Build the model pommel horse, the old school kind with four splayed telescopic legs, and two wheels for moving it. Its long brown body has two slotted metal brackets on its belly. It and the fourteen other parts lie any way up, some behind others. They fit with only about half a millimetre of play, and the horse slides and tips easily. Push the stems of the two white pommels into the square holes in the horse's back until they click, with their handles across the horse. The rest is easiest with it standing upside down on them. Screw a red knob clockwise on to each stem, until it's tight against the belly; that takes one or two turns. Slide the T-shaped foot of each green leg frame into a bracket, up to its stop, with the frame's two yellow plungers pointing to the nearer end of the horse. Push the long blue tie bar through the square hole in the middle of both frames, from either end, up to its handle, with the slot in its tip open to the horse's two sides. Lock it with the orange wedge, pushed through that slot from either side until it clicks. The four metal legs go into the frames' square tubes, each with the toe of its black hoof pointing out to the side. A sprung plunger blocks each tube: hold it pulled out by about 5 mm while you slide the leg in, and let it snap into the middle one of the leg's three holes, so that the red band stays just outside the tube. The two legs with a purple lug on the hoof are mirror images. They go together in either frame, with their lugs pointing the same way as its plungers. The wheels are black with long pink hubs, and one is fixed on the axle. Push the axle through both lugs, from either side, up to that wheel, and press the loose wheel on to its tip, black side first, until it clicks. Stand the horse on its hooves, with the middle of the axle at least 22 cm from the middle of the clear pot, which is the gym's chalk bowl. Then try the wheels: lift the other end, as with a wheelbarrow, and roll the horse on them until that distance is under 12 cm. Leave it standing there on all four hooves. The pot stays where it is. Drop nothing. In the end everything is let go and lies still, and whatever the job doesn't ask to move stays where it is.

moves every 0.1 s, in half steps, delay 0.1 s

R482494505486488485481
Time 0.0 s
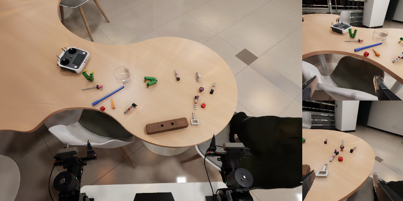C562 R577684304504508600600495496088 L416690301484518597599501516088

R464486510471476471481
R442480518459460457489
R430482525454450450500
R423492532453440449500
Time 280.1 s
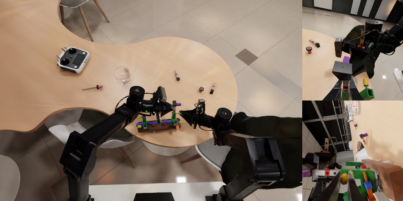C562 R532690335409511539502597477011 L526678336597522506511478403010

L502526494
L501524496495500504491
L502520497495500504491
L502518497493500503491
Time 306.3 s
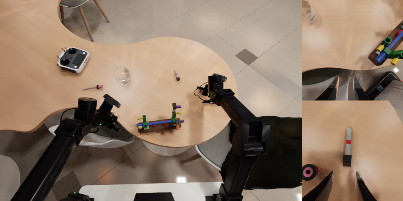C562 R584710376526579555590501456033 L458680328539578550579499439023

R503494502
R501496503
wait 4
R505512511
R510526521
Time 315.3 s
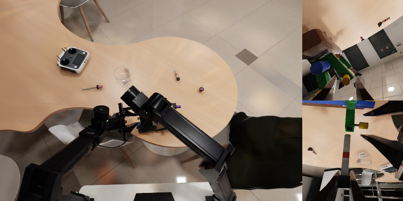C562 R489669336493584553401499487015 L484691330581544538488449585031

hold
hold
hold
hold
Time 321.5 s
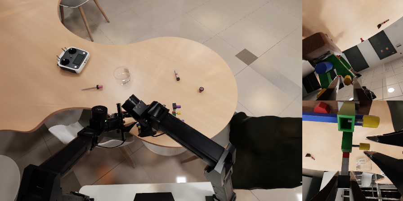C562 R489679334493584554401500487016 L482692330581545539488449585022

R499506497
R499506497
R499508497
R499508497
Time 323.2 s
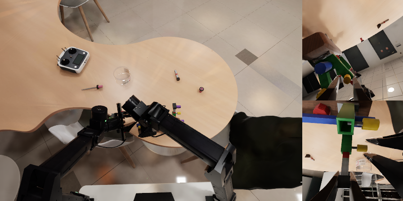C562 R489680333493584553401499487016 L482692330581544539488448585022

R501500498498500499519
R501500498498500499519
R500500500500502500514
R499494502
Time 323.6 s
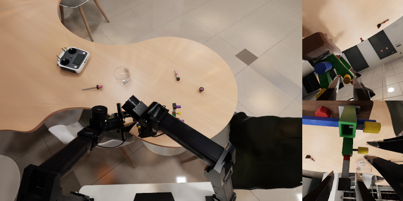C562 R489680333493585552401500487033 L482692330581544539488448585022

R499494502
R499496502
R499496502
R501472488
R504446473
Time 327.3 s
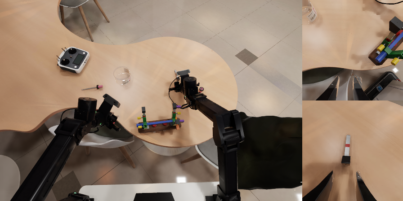C562 R540713396485554583598500517033 L458680328538578549580499440022

hold
hold
hold
hold
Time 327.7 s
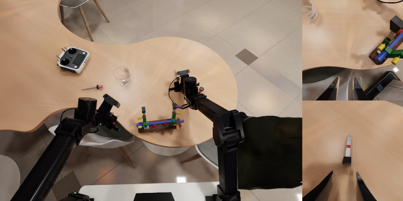C562 R540713396485554583598500518033 L458680328538578549580499440022

R499508516
R494518530
R495524533
R494522530
R496516527
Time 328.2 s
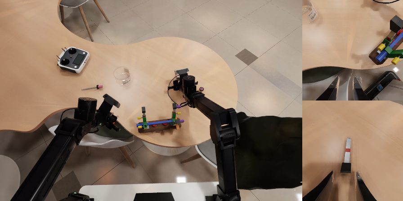C562 R539717402485553583598501518033 L458680328538578549580499440022

R497514522500502500500
R499512516
R498510513
R499502509
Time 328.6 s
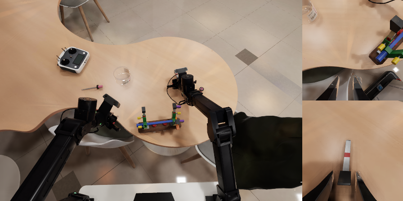C562 R538719406485553583598501518033 L458680328538578549580499440022

hold
hold
hold
hold
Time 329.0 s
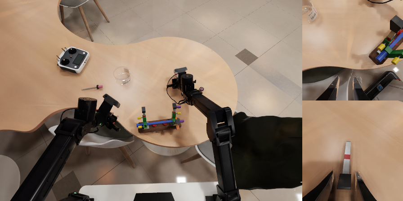C562 R538719406485553583598501518033 L458680328538578549580499440022

R500500500499500497474
R500500500501500498474
R500500500500500500485
R500500500500500500492
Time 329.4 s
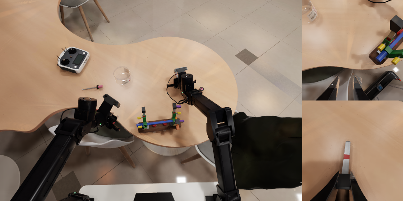C562 R538719406485553583598501517015 L458680328538578549580499440022

R500500500500500500492
R500500500500500500492
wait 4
R503462485 L500500500500500500508
R505422472 L500500500500500500508
R475386461501488484490 L500500500500500500505
R442370461501478470490
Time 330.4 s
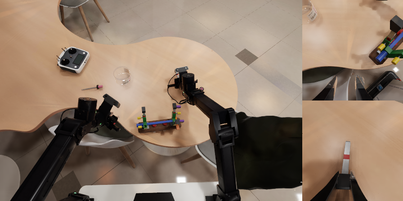C562 R538709402486554583598498518015 L458680328538578549580499440030

R416384445499466456490
R412396438496462449490
R426398430497462447490
R435398424498462446490
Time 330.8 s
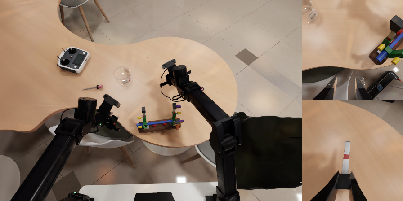C562 R521688392483560579587472540015 L458680328538578549580499440030

R444398416500460447490
R448400409501458445490
R458400401503458446490
R467402395503458446490
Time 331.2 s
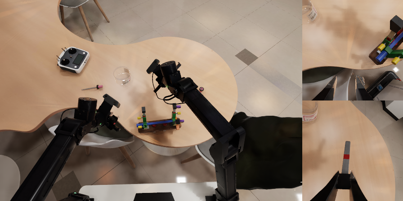C562 R510669376483564575560447560015 L458680328538578549580499440030

R478404391503458446490
R487406387503458446490
R497416384503454442490
R500424379504450440490
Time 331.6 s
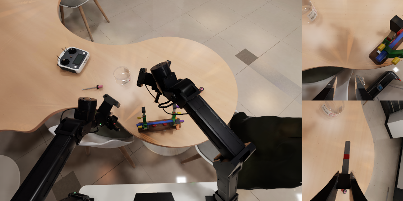C562 R505651355484568572521431570015 L458680328538578549580499440030

R495460393505446436490
R487490409506442431490
R479522428507438430490
R473538436507438430490
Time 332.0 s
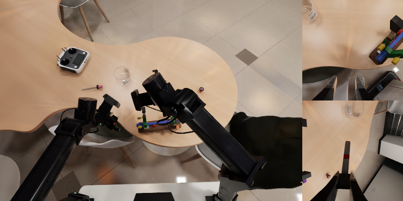C562 R502647337486572568467431565015 L458680328538578549580499440030

R473540440510438432490 L520518489487520494500
R473538443512436433490 L542538478476540489500
R477534448511440437490 L560546461465560474500
R482530452511444442490 L569540452461568461500
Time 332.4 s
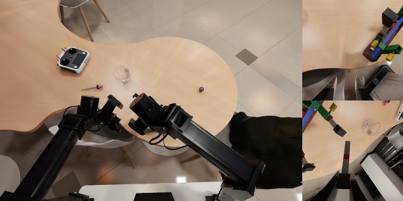C562 R496655326489574567420453539015 L464686325551581530566486426030

R486532449511442442490 L565520455467562449500
R487534448512440440490 L560504458472554442500
R491532453511446445490 L545488473479538445500
R494528459511452452490 L535482480483526450500
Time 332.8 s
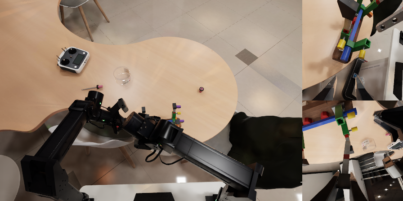C562 R492663316491574567401484503015 L474690319578562494529455415030

R499528480508470467490 L524478490488514458500
R501532496505484482490 L519478496490510464500
R505520503504494491490 L511482498494504477500
R505506503 L506486495496502488500
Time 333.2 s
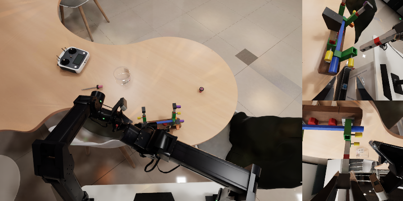C562 R491669313492574567401499489015 L477687319588546485513447416030

R505496503 L503490495497500493500
R506496502 L503492495497500493500
R508496503 L502492497497500493500
R506496502 L502492497496500495500
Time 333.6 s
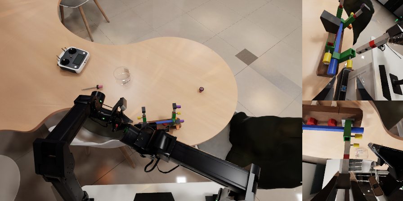C562 R491669313491573568401499488015 L477687319588544485512447416030

R506498502 L501494496
R504500501
hold
hold
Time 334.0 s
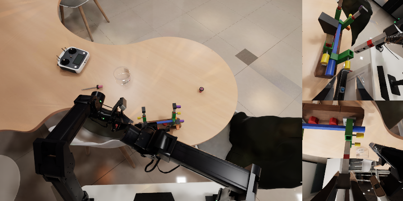C562 R492668313492573568401500489015 L478686319589543485512446417030

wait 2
L517508497
L534516496
L539518495503500499500
L536514498
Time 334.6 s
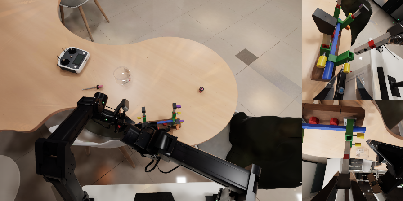C562 R492669313492573568401500489015 L482689317589543484511445417030

L524508500
L519506501
L511502502
L503500502
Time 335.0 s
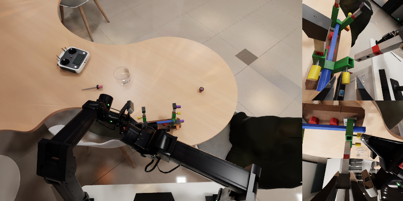C562 R492669313492573568401500489015 L485690317589543484512446417030

hold
hold
L503500499501498498470
L503500499501498498470
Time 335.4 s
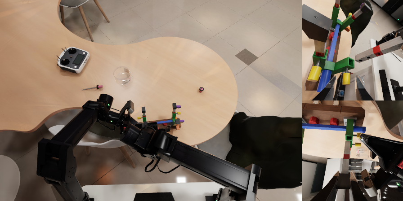C562 R492669313492573568401500489015 L485690317589543485512445417023

L502498501501500498483
L502498501500500500490
L502498501502500501490
L502500501500500500490
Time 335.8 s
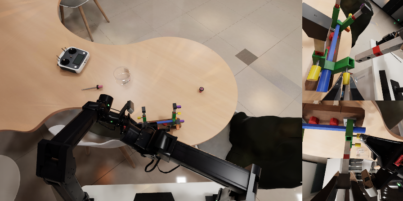C562 R492669313492573568401500489016 L486690317589542485512445417011

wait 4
R500502500
R499504502502500501490
R499508502
R496508502
R496506502
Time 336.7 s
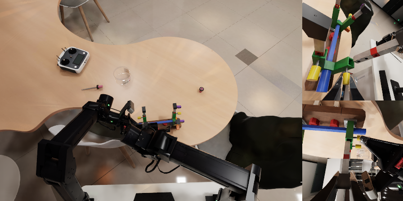C562 R492670313493573568401501489016 L486690317589542485512445417011

R495504504
R498506503
R498506503
R498506503
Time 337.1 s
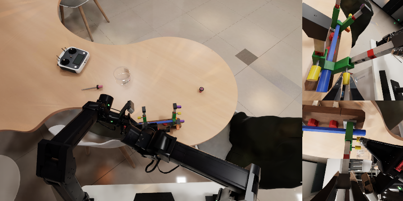C562 R492671314492573568401500489016 L486690317589542485512446417011

R496504502
R496506502
R498508503
R498510503
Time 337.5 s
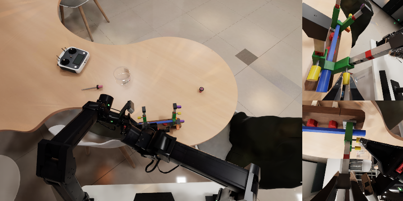C562 R492672314492572569401500489016 L486690317589542485512446417011

R499510502
R499506502
R500504500
hold
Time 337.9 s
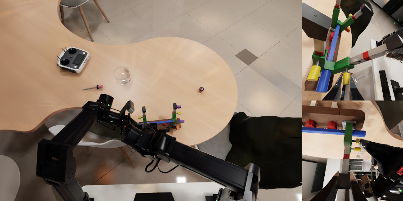C562 R492673314492572569401500489016 L486690317589542485512446417011

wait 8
L496500499
L489500498
L487500498
L487498498
L494498498
L496500499
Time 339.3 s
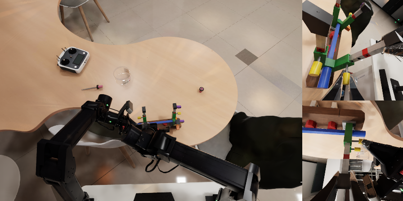C562 R492673314492572569401499489016 L484690317589542485512446417011

hold
hold
hold
hold
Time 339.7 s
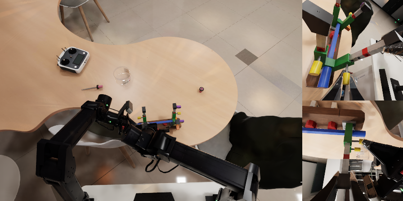C562 R492673314492572569401499488016 L484690317589542485512446417011

hold
R501508503
R499516504
R501520506
R499520504
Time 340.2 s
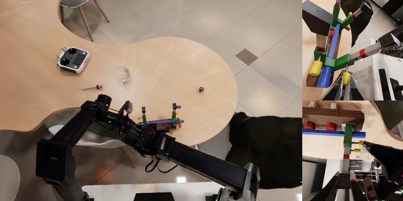C562 R491675315492572569401499488016 L484690317589542485512445417011

R501516503
R501516503
R501512503
R501512503
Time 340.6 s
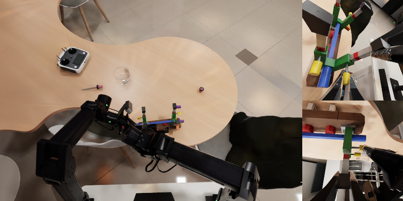C562 R491677315491572569401499488016 L484690317589542485512445417011

R502510501
R500506500
R500504500
R500504500
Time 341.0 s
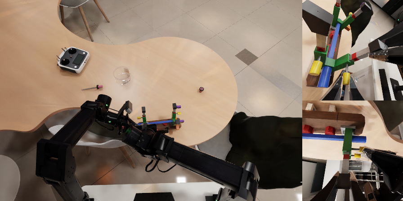C562 R491678315492572569401500488016 L484690317589542485512445417011

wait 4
L500498500500500500514
L501498498500500500513
L500500500502500501510
L499506497
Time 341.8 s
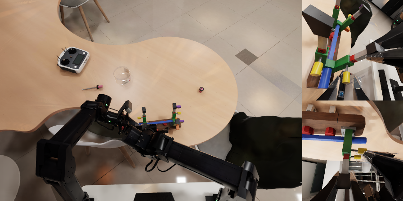C562 R491678315492572569401500488016 L484690317590541485511446417022

L499506497
L499506497
R500502500 L498506499
L498504499
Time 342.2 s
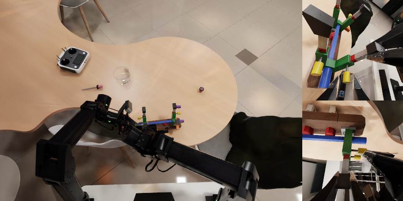C562 R491678315492572569401500488016 L484690317590542486512446417022

R500504500
R501506503
R501506503
R501504503
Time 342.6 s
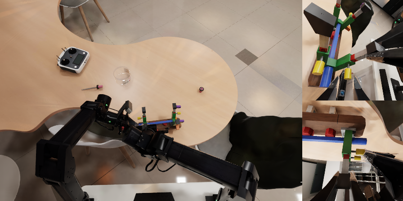C562 R491679315492572568401500488016 L484690317589543486512446417022

R499504502
R501506503
R502506501
R502506501
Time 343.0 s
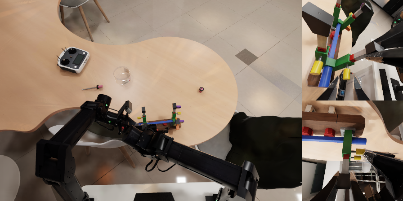C562 R491679316491572569401499489016 L484690317589543485512446417022

R502506501
R503506499
R503506499
R503506499
